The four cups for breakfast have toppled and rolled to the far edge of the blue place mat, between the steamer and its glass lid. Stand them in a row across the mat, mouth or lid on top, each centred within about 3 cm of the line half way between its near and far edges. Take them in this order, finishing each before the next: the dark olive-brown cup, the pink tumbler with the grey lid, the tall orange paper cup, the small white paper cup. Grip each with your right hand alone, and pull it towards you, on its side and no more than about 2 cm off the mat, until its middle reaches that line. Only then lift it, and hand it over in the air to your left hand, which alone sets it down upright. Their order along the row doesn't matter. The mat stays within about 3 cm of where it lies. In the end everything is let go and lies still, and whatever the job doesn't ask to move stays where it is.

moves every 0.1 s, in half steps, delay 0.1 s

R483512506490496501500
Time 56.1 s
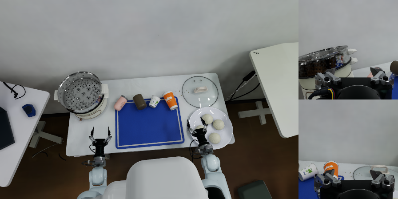C566 R572797347477516596597499523090e592755189 L423785330495505600598520504090e446760171

R467524511480490502500
R437522524474484503500 Le448492493
R420526532468482503500 Le432488493
R400516540468482499500 L508504499
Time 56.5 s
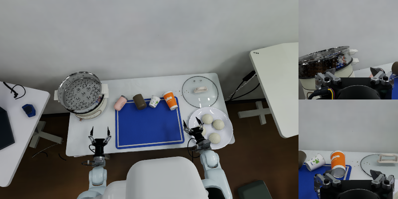C566 R562806349469536588595507531090e595758196 L423785331495505600598520504090e441759170

R391510545470482497500
R380498552474486495500 Le438486498
R380492556477488492500 Le422484498
R380480552483490492500e474538616 L504502498
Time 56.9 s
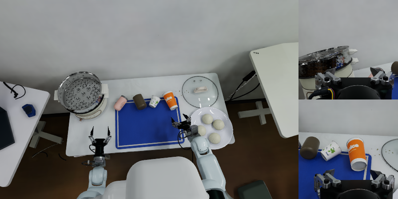C566 R540811356463558573592511538090e597763216 L423785331495505600598520504090e435758170

R390478551489492493500e549488650
R397484542489492491500
R418490538490492481500 Le449488503
R411486543492492483500 Le449488503
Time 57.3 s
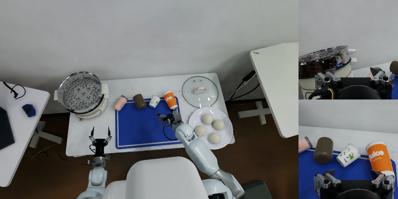C566 R519808364465567565592510539090e600762246 L423785330494505600598520504090e431757170

R401484548490492483500
R396486554488494481500e460436685
R386482557490492483500
R388490557487492485500
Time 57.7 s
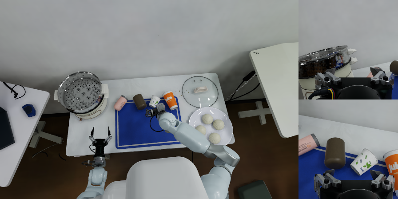C566 R500808371471578556591504542090e595751278 L424785330495506600598520504090e427756170

R392504554483492484500e403418643 Le476494504
R427512545487492487500e423426605 Le478494504
R458514538493494489500
R484516519495498493500
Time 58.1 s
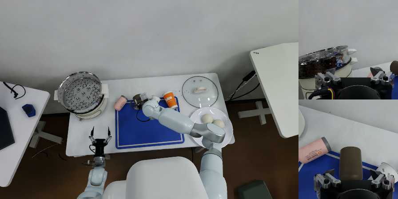C566 R485811379476586546589501545090e581740299 L423785330495505600598520504090e424756170

R492506503e489486513
hold
hold
hold
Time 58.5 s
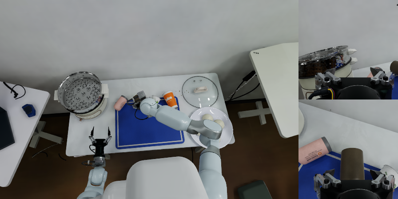C566 R484812379477586545589500546090e578737302 L423785330495505600598520504090e424755170

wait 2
R502508502
R502514504
R502522504e503476514
R498528502e500470520
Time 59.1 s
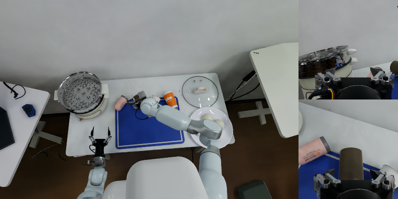C566 R483815379476586544589502545090e578736303 L423785330495505600598520504090e424755170

R503528508502496498500
R501528512
R499532508
R495534506e482478518
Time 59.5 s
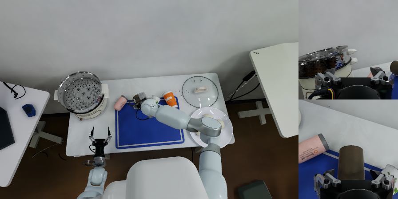C566 R484820382476586545588501547090e577733305 L423785330495505600598520504090e424755170

R494536503e482472522
R499528512
R495524510
R493524505
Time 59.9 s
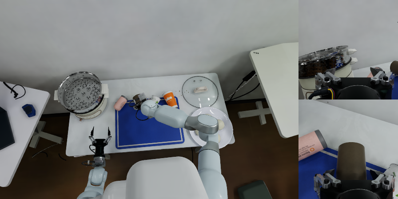C566 R483827383476586545588501547090e574730308 L423785330495505600598520504090e424755170

R494522501e483488510
R496518500e485482513
R498504502500500498474
R498498502500500498474 Le490498503
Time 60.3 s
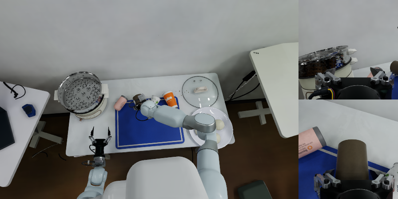C566 R483830383476586545589501546083e572729309 L423785330495505600598520504090e423755170

R496498500500500500481 Le490498503
R498500500500500500490
R498500500500500500490
R498500500500500500490
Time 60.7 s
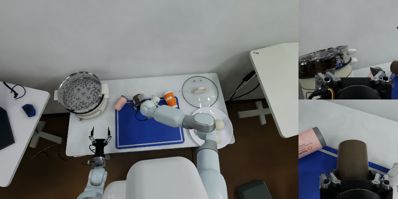C566 R483830384476586545589500546074e573729308 L423785330495505600598520504090e422755171

R500494476 L512502505496506496500
R503486452 L521502508493512491500
R503490412 L531500513487518487500
R507494388 L536498518485524484500
R509502370 L544492522484528482500
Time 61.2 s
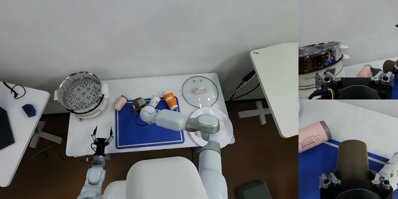C566 R484828369477586546589500546074e579731306 L430787332509514599599509489090e416754173

R511504370 L546496525480530480500
R508502396 L550492527482532478500
R506500420 L548494527482532480500
R502476458502498502490 L546498527480530480500
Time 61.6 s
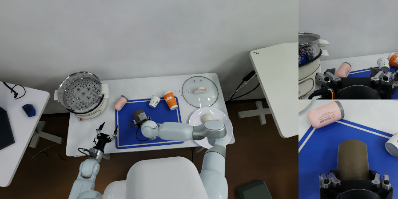C566 R486828348477586545589500546074e586733301 L442787337535526590594489467090e406754181

R500458478504498502490 L548498527480530478500
R500434500519494516490 L550500525480532478500
R495420510531492529490 L548502527480532480500
R509444507537490532490e578506447 L545502529480530480500
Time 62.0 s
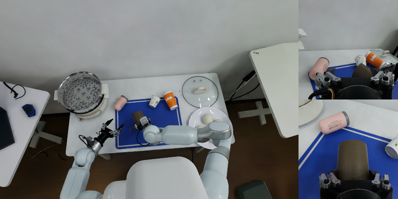C566 R484816348465576555587504550074e594733298 L453788341560531574580467449090e398756196

R508464503541488532490e568518438 L547502529480530478500
R512480499539490532490 L546502527480530478500
R510480501537490532490 L543504528480530480500
R512484505535490530490 L538504526482526482500e476490602
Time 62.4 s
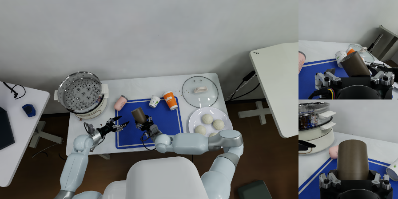C566 R482806351443544570580509559074e604735289 L465788345580528553559446440090e394758214

R509486507535490528490 L534502525483524484500e477484594
R508494505526494521490 L524508516487520491500
R506500503519496514490 L518504518489512491500
R496496500511496509490e498520482 L509504509494506495500
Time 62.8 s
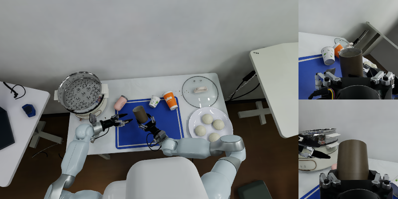C566 R482802353434518573575509565074e606739284 L471788348589524538544435438090e392756229

R498502498e501512486 L501502506e489488513
Le485488505
R498496500 L496504502
R498496500 L496502502
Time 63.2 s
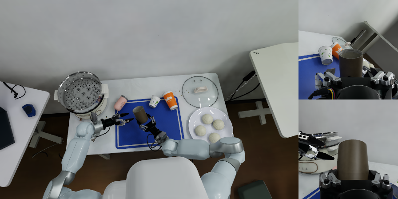C566 R482803353434516573575509566074e606741282 L472788348590524537543435438090e391755231

R498496502 L496502502
L496500502
hold
hold
hold
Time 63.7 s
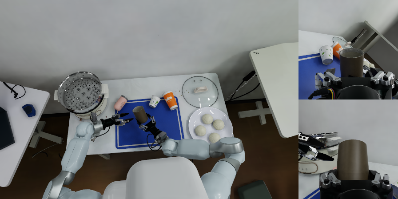C566 R482803353434516573575509566074e606741282 L471788349590524537544435438090e392756232

hold
L513502509
L528506517
L550512521
L560518524e515506536
L558516524e510500537
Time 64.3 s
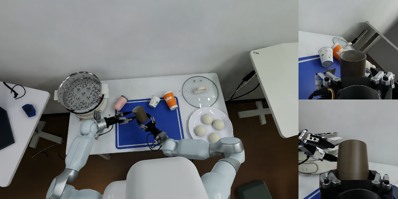C566 R482803353434516573575509566074e606741282 L479790353589524538544435438090e395758236

Re505508486 L550516519
Re506508484 L539510514
R504504498 L529508509
R504504498 L514506505502500500473e495494512
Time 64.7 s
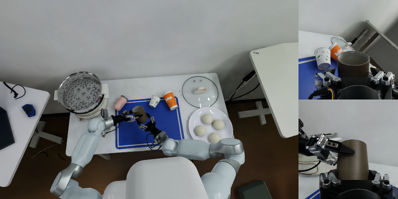C566 R482802353434516573575509566074e606742281 L487793357589524538544435438090e397758241

L508502501502500500473e491492507
L500504498500500502481
L500502500500500502489
L500504500500500500489
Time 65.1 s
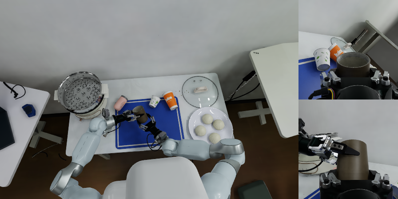C566 R482803353434516573575509566074e606742280 L488792357589524538544435438075e397758242

L500504500500500500489
R500500498500500500517
R500498498500500500517
R502500496498500500513
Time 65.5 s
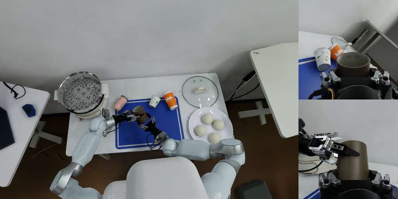C566 R482803353433516573575509566086e607742280 L487793357589524538544435438075e396757242

R504500496 L502496498e483484508
R518496480 L502496498e481482510
R532494461e534496463
R539496452e541496456 L494500503508502503490
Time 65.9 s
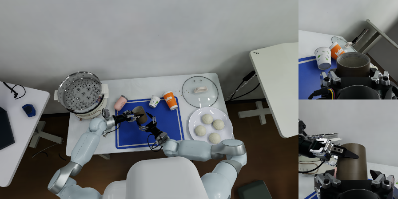C566 R485801349433516573574509566089e610741278 L487793357589524538544435438075e394756243

R543498456496502500500 L485506507514504505490
R526490482487510507500 L469520511527504511490
R512484505481514512500 L458532514538504518490
R491472527472520517500 L472540503540500524490
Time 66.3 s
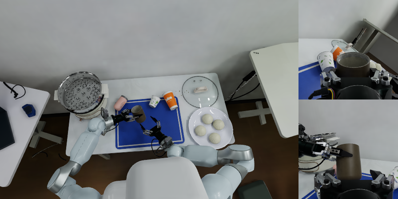C566 R490799345437519575578517561089e614740273 L483796358589524540546453425075e394755243

R484470543466524519500 L492536497542496526490
R467464553464522521484e471520513 L524532478538490526490
R464470557462520520484e466522519 L545532468531484527490
R464476557460518518488 L546532464524490518490
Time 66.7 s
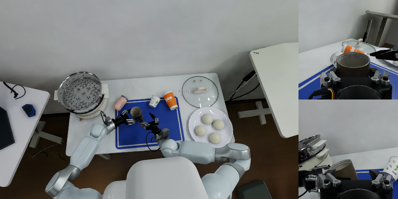C566 R487796355447535578583542538077e610742276 L484804358578530555560488421075e393756238

R462484557458516516500 L533534473519496510490
R460482562458514516500 L511544489509498507490
R459488564458514514500 L505544492502500502490
R463488565461512512500 L500532496
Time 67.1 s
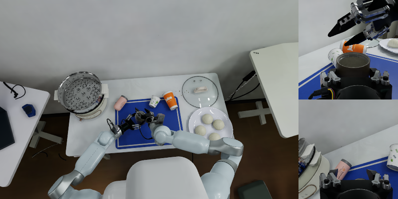C566 R480796364451555568581558511074e601744283 L488811355576529559562499421075e395759234

R462490561461510512500 L500522496
R471492551469508509500e445510531 L500514496
R476492540477506506500e452510521 L500512496
R484500519487504505500 L500508496
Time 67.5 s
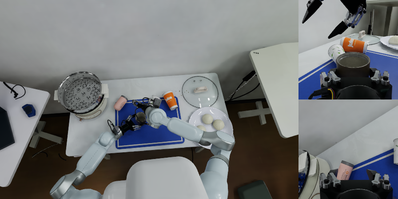C566 R475795373451567556577563492074e592744289 L488814355575529559562499421075e397760234

R491498507 L500506496
R496502500 L500506496
L500506496
L499506494
L499506494
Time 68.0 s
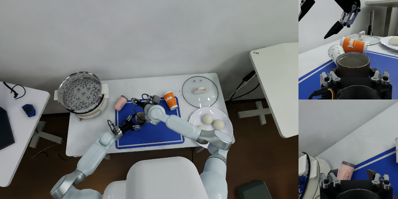C566 R474795374451567556577564491074e590745290 L489814355576529559561499421075e397760235

L498506496
L498506498
L498506498
L498506498
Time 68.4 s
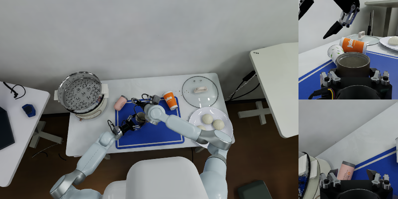C566 R474795374451567556577564491074e590745290 L489814355576528559561499421075e396759235

L498506498
L498506498
L498504498
L498504498
L498504498
L498504498
L498504498
L498504498
L498504498
L498504498500500502516
L498504498500500502516
L498496500502500500512
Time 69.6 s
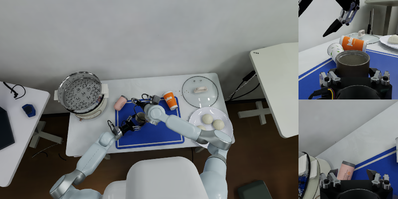C566 R474795374451567556576564491074e590745291 L488816354575530558561499421086e396759234

L500486502
R479508494490504503500 L479480488
R457516490481508504500 L461476472
R431516487473512509500 L436466455498502496500
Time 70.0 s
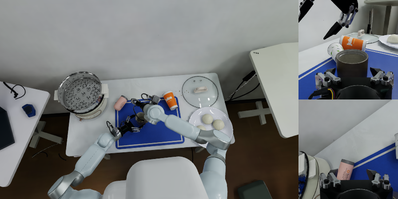C566 R471798373452570552575564484074e585746292 L483814351575530559562499421089e392756231

R415518484469514511500 L425456442495504491500
R418526492473512509500 L406448451485508488500
R424534500477508510500 L404440458477510486500
R449536511485506507500 L394434473475508491500
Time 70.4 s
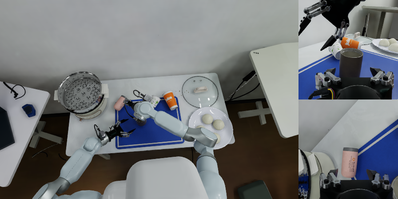C566 R456804371451577541569563464074e571749294 L466805340581529551557484419089e380744224

R462532516492504503500 L396436474472508495500
R481516510 L401434480474508497500e461436488
R491500505 L405436485476506500500e469444493
R498494504 L425448491482504498500
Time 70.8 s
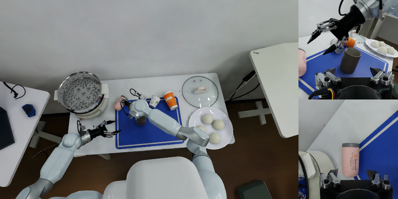C566 R451808372451578539567562461074e564749295 L446794334585537538551465422089e371731222

R500496504e507486513 L442462494486502501500
R500496504e507486513 L474480499494500499500
R505496507 L491488505
R504498502 L504494502
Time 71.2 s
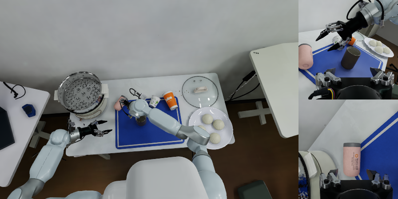C566 R451808373451578539567563461074e564748296 L438790333585540536551460424089e368726222

L504494502
L504494502
L504494502
L504494502
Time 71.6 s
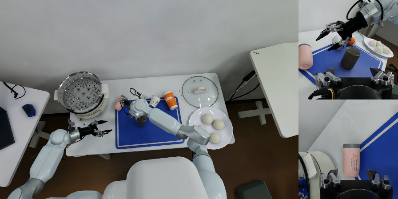C566 R451808373451578539567563461074e565748297 L438789333585539536551460424089e369726222

L502496502
hold
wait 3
R496506502
R493512505
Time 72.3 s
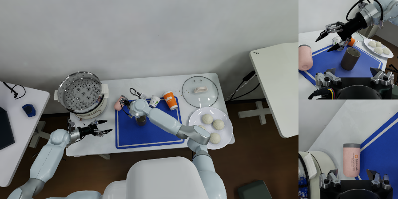C566 R451808373450577539567563461074e564748297 L438789333585539536550460423089e369726222

R489522507
R485528509
R483530510
R481530510e479490512
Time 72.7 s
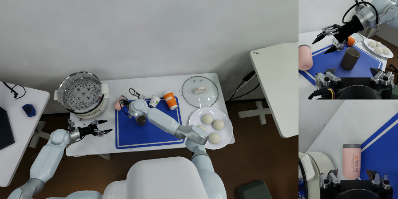C566 R449813375450577539567563461074e561748297 L438789333585539536550460423089e369726222

R481530510e477486514
R485528513
R483528512
R481530512
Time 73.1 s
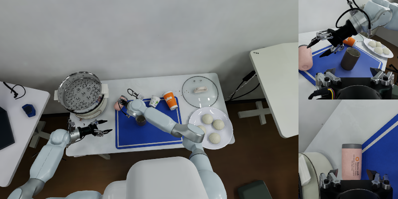C566 R445818378450577539567563461074e556747299 L438789333585539536550460423089e369726222

R479530510
R481530510
R481526508
R483524508e473486509
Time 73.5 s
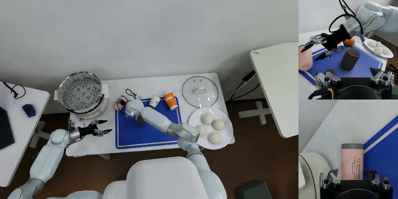C566 R442824380450577539567563461074e550746299 L438789333585539536550460423089e369726222

R485520507e479484510
R491514507
R496508504500500498476
R496504500500500500475
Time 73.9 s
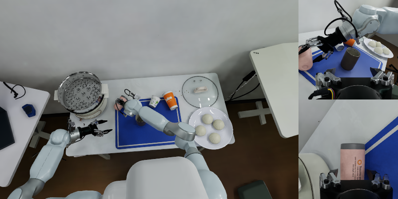C566 R440827381451578539567563461067e547744300 L438789333585539536550460423089e369726222

R498502498500500500483
R500502498500500500490
R500502498500500500490
R500502498500500500490
R502494478 L505494509496502500500
R504488456 L510490517494502499500
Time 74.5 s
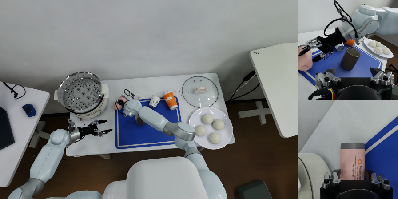C566 R440826380451577540567563460059e549746299 L439788334585539535550459423089e369727223

R508492418 L517484532492502499500
R515500391 L521482536490502497500
R517506369 L524476543490502497500
R519506365 L522480542488504497500
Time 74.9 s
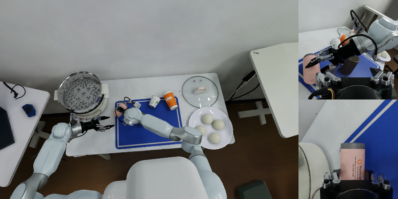C566 R442825361451577541567563460059e559751295 L443785340586540531548453426089e371730229

R515504385 L519482536492504497500
R513504407 L511488531494500499500
R510486445 L505496515
R505470470500498498490 L501500506
